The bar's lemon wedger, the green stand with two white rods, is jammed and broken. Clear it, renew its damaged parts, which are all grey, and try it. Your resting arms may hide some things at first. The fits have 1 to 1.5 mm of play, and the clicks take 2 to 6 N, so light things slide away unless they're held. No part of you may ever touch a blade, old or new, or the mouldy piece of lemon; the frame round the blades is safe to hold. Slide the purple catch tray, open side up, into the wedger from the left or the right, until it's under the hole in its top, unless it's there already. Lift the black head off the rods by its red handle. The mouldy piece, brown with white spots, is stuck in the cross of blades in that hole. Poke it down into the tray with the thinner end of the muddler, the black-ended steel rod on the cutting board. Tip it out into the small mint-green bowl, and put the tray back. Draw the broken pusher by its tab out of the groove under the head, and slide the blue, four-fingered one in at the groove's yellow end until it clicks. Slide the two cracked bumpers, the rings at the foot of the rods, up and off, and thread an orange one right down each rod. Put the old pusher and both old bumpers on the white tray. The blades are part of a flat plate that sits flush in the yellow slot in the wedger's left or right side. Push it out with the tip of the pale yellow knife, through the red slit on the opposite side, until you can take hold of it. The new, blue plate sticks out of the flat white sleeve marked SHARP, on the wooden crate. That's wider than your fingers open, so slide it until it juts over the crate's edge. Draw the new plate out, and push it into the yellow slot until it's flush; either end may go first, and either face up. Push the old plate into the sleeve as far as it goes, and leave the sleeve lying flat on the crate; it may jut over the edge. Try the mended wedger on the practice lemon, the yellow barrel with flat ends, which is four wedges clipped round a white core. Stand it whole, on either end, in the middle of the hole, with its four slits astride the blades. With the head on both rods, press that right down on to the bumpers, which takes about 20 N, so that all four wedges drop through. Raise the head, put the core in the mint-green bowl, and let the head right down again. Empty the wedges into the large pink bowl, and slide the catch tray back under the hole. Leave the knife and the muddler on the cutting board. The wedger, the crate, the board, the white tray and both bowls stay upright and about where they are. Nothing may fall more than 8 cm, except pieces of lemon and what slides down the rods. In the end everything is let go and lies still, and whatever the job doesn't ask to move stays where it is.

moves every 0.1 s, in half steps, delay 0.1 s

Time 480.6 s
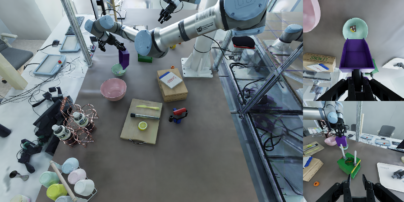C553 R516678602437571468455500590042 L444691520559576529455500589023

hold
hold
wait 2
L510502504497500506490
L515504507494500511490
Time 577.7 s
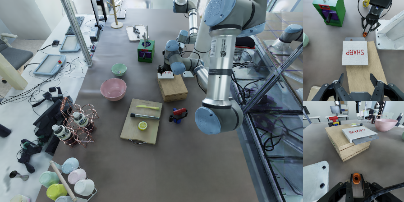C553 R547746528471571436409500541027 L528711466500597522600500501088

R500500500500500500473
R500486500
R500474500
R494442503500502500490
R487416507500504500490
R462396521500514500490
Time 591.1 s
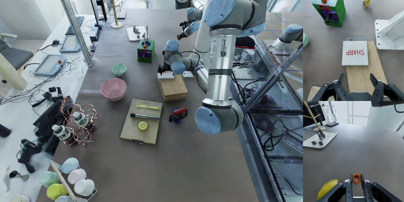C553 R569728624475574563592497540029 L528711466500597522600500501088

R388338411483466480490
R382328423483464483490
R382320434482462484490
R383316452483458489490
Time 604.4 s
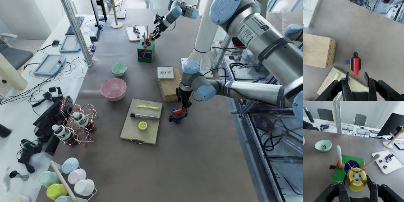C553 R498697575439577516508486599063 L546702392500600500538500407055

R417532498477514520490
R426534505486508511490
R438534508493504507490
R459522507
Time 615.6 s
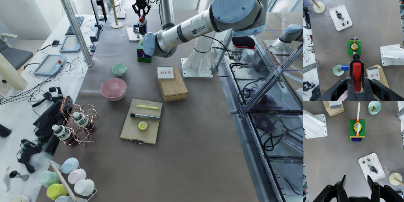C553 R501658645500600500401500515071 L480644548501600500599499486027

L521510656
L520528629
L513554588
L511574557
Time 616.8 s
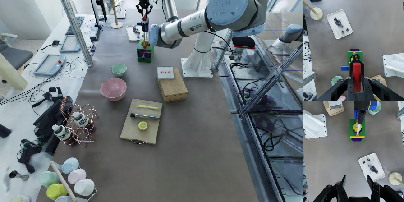C553 R501658645500600501401500515071 L484655574500600500599500485027

hold
hold
hold
hold
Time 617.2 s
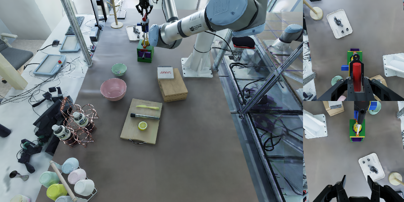C553 R501658645500600501401500515071 L484656573500600500599500486027

L500504500
L501512499500500503490
L501520499
L501526499
L501528499
L501528501
L501528501
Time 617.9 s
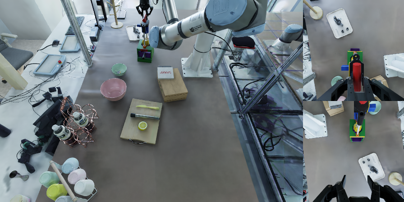C553 R501658645500600501401500515071 L484659573499600500599501486027

L501528501
L500536500
L500546500
L499560499
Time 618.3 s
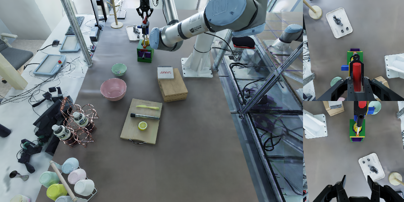C553 R501658645500600501401500515071 L484662573499600500599501485027

L499574499
L499572499
L499568499
L500554500
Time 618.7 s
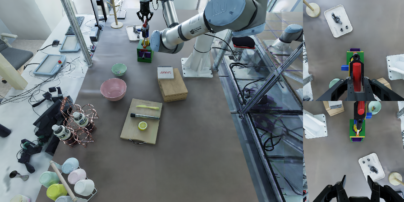C553 R501658645500600501401500515071 L484670573499600500599501485027

L500544500
L500530500
L500520500
L500512500
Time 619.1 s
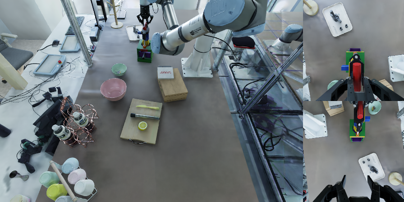C553 R501658645500600501401500515071 L484675573499600500599501485027

L499506499
hold
hold
hold
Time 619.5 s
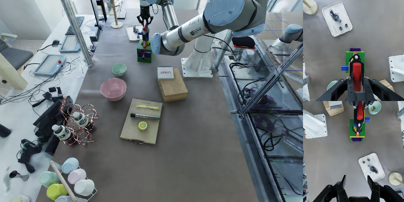C553 R501658645500600501401500515071 L484676573499600500599501485027

hold
L500498500499500501525
L500498500499500501525
L500498500499500501525
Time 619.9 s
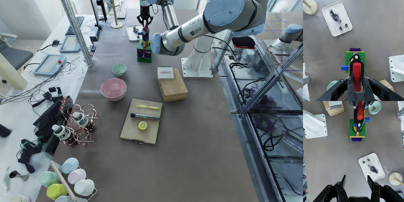C553 R501658645500600501401500515071 L484676573499600500599501485027

L499498501499500501525
L500498503500500500522
L501498504500500500506
hold
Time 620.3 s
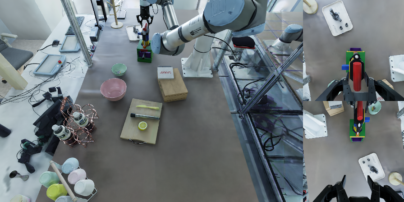C553 R501658645500600501401500515071 L484676573499600499599501486052

hold
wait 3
L500488497
L499476499
L499442499
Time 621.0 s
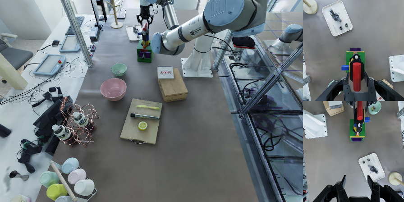C553 R501658645500600501401500515071 L484676573499600499599501486052

L499410499
L496388499500500500492
L496376499500500500492
L496390499503498503492
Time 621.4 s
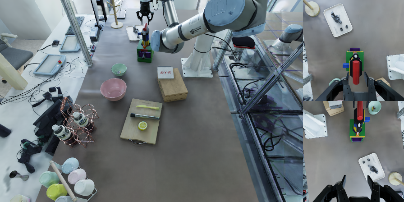C553 R501658645500600501401500515071 L485667573499600499599501486052

L497408497503496506490
L496450496508488514500
L494488497513482521500
R497500489500500500483 L499522496525466531500
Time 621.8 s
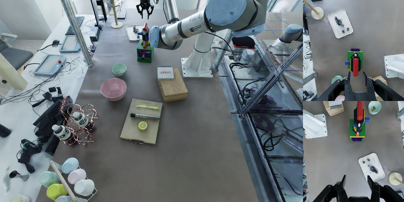C553 R501658645500600501401500515071 L484656573497600500599503487043

R495502477500500500483 L506552497536454540500
R488502442500500500483 L518554493553442543500
R481504412 L528546486566432544500
R471504368500500500490 L540522478575430536500
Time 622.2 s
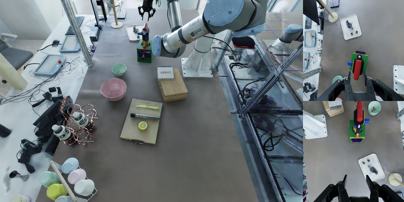C553 R500658642500600500401500515059 L485661573480597512598519506042

R465504336 L546498469579432529500
R459504310 L550480457583434519500
R455504295 L554470447585436512500
R455504286 L553486445582440506500
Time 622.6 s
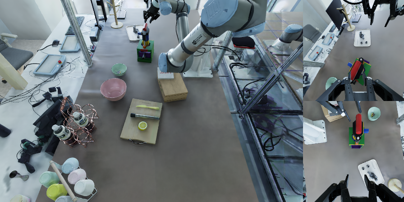C553 R496658624500600500401500515054 L490663571461586533588525540042

R455504283 L550506445578446505500
R457504287 L541546454566454502500
R458502295 L533582462555462502500
R463502320 L524620473540474500500
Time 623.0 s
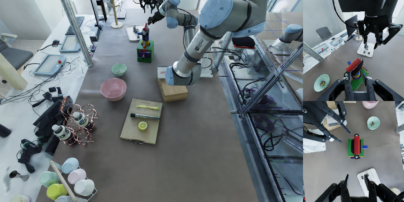C553 R490659599500600501401500515054 L496663565450572548576510565042

R467502341 L516646482525482500500
R477502380 L510650485514490500500
R484502409 L507644485508494500500
R491502442 L504614484
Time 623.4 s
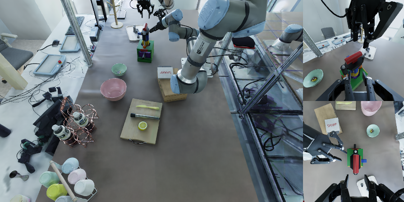C553 R486659580500600501401500515054 L498679563445565552569501572042

R493500465 L504588484
R497500480 L503558489
R499500490 L500536492
R500500494 L500520494
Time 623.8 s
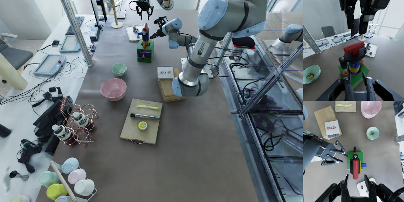C553 R485659574500600501401500515054 L499690561445564553569500573042

R501500496 L499510496
L499506496
L499504496
L500502497
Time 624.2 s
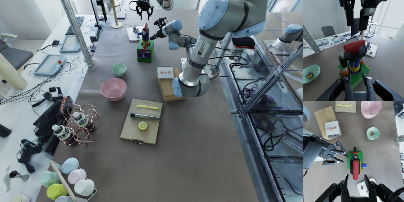C553 R485659574500600501401500515054 L499692561444564553569500573042

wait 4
R500514500
R500528500
R500552500
R500572503
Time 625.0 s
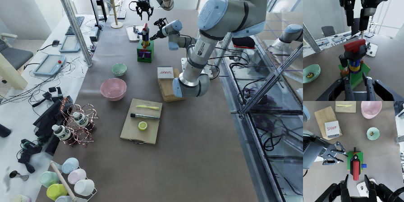C553 R485660573500600500401500515054 L499692561444564553569500573042

R500586503
R501594501
R501584501
R501572501
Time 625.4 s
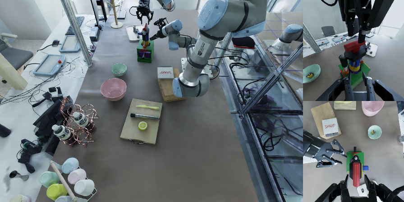C553 R485669574500600500401500515054 L499692561444564553569500573042

R501550501500500500460
R501532501500500500460
R499518501500500500460
R499510501
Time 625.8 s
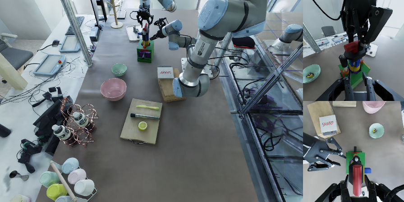C553 R485676573500600500401500515051 L499692561444564553569500573042

R499506501500500500460
R499504501500500500468
R501502501500502500473
R501502501500502500473
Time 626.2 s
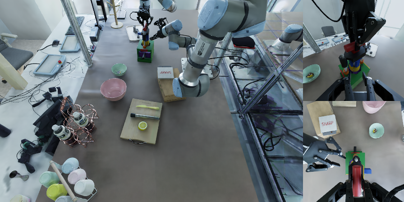C553 R485677573500600500401500515027 L499692561444564553569500573042

R501500501500502500473
hold
hold
hold
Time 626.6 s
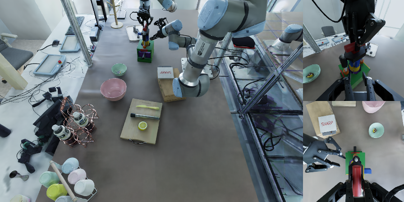C553 R485677574500600500401500515027 L499692561444564553569500573042

R501504501
R501508501
R500520500
R500528500
R500536500
R500540500
R500542500
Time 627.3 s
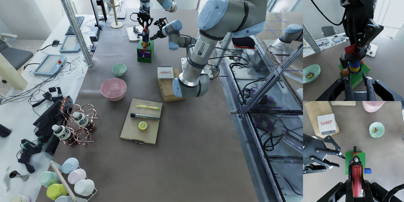C553 R485680574500600500401500516027 L499692561444564553569500573042

R500544500
R500544500
R499544499
R499538499
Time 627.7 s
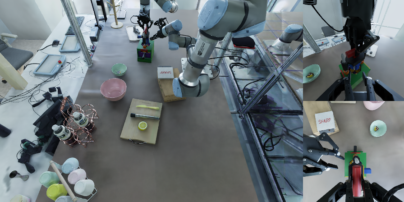C553 R485685574500600500401500516027 L499692561444564553569500573042

R499534499
R499526499
R499522499
R499514499
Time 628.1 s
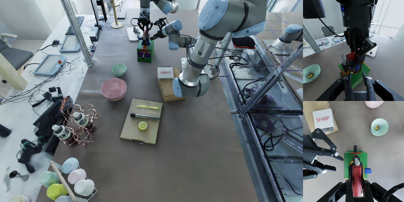C553 R485689574500600500401500516027 L499692561444564553569500573042

R499510499
R499506499
hold
hold
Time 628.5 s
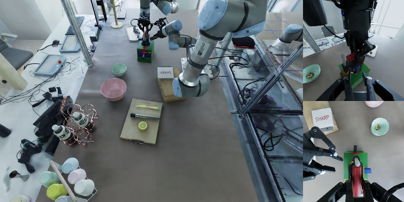C553 R485690574500600500401500516027 L499692561444564553569500573042

hold
R500490500
R500478500
R500450500
R499422499
R499398499
R499384499
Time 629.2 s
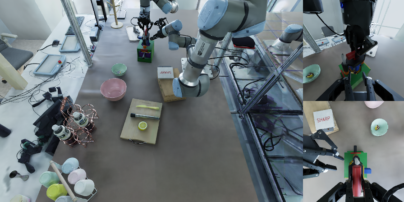C553 R485686574500600500401500516027 L499692561444564553569500573042

R497380500
R497382500
R497400500
R499420499
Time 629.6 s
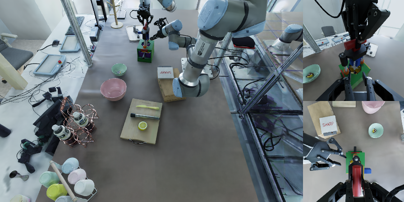C553 R485673574500600500401500516027 L499692561444564553569500573042

R499446499
R499466499
R499478499
R499486499
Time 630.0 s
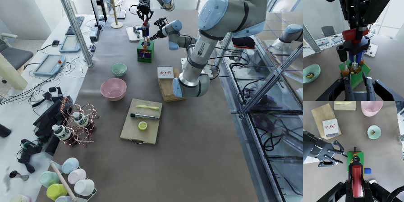C553 R485666574500600500401500516027 L499692561444564553569500573042

R499492499
R499496499
hold
hold
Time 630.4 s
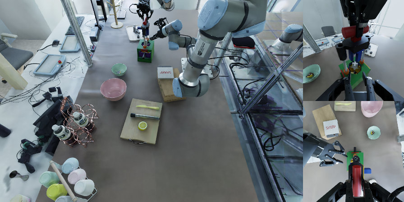C553 R485664574500600500401500516027 L499692561444564553569500573042

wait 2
L494508506500498500500
L487516513499494501500
L474532528500488503500
L463544542503482503500
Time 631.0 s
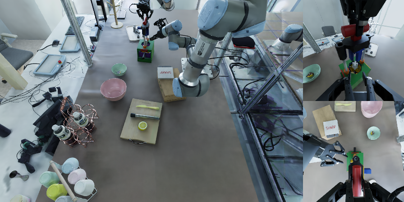C553 R485664573500600500401500515027 L498693561444564552568500573042

L454554551504476504500
L450558555506474506500
L453554549506474506500
L457548542504476504500
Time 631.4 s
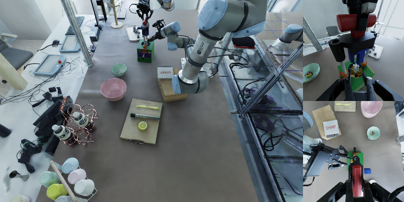C553 R485664573499600500401499515027 L493699566438563547561501579042

L460540536504476504500
L463536531504476504500
L463534528504476504500
L463532528504476504500
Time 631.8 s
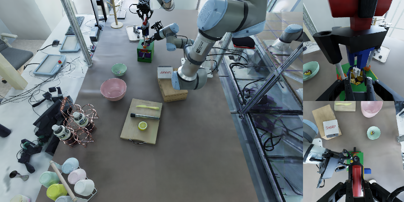C553 R485664574500600500401500515027 L488705570433561542553500585042

L467528524503478503500
L472524522503480503500
L481516515501486501500
L489510511501492501500
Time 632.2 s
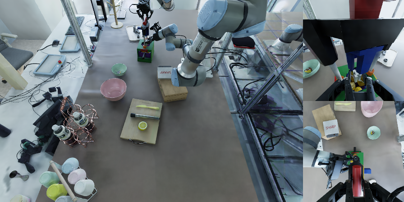C553 R485664574500600500401500516027 L484708573428559536545500589042

L493504507501496501460
L499500504501498501460
L500498503501500501460
hold
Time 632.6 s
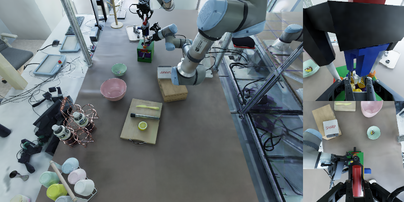C553 R485664574500600500401500516027 L482709574427559534542500591036

L500498503500500500470
L500498503500500500472
L500500503500500500472
L500500500500500500472
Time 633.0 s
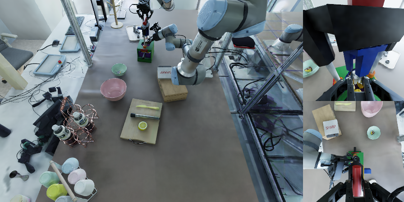C553 R485664574500600500401500516027 L483709574427559534542500591029

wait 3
L500494500
L500488500
L501476499
L501466499
L511470492499506499490
L521476482497514497490
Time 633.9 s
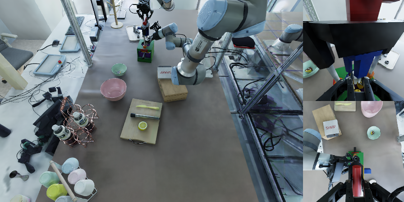C553 R485664574500600500401500515027 L483707574427559534542500591029

R499510501 L546482464494526494490
R499520501 L565486450494538491490
R500546500 L573488437493542490490
R500572500 L576490431494544489490
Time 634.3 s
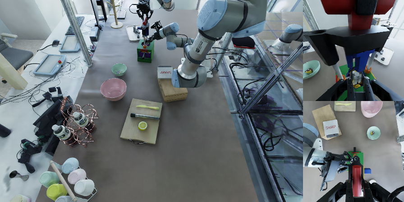C553 R485665574499600500401500515027 L488705571431561540551501586028

R501594501 L550492420493532484490
R501606501 L526494410493522482490
R501608501 L488496385489504474490
R501606501 L460498362486492469490
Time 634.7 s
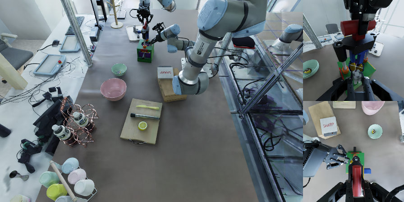C553 R485674574499600500401499515027 L495704562442566547563499578028

R501590501 L434500338482480462490
R503574500 L415502320479472456490
R503558500 L394508315478468452490
R503546500 L380514315475464449490
